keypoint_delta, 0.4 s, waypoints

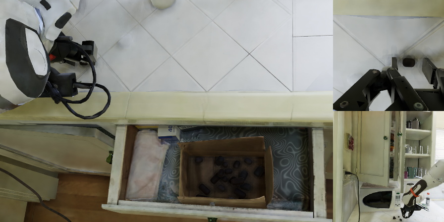R -366 687 361, 2 98 20, -100 1 9, 43. Camera 711, -25 92 31, 97 26 0

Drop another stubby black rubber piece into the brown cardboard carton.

R500500499460501503541501496
